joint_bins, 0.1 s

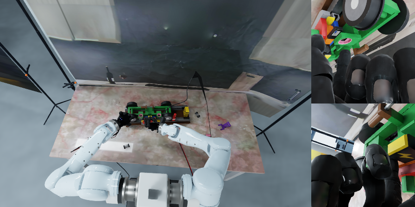R joints -33 -59 -4 -83 -140 8 -8, 510 52 136, 88 12 -45, 11 -99 -5, 27, tips -31 -122 202, -6 -159 189, -6 -127 125, 12 -123 117, 18 -112 91. L joints 90 -35 -71 -112 60 -10 -8, 451 179 190, 15 -46 -88, 91 -27 30, 29, tips -10 128 210, 7 154 199, 4 121 123, 13 120 110, 29 119 94. Camera -91 -23 1274, 54 3 -84, 5 -100 0

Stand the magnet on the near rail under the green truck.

128 127 128 130 129 129 127 0 128 128 128 128 128 128 128 128 128 128 128 128 128 128 128 128 128 128 128 128 128 128 87 128 128 128 128 128 128 128 128 128 128 128 128 128 128 128
